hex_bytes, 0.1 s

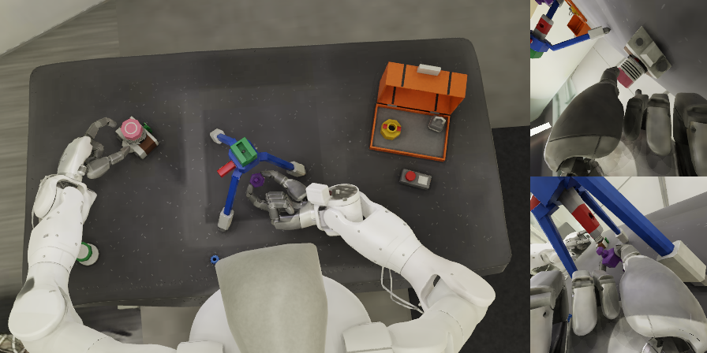R -18 1454 356, -71 -21 67, 70 -24 67, 30, tips -48 -79 196, -45 -115 195, -23 -77 97, -4 -81 91, 15 -88 82. L -357 1459 460, 74 51 45, -52 0 85, 59, tips -50 64 200, -49 134 199, -21 75 100, -1 76 94, 18 83 84. Camera 1538, 0 97 24, 100 0 0

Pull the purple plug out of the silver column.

8118067C184082D797D1D800800800800800800800800800800800800800800800800800800800800800618800800800800800800800800800800800800800800800
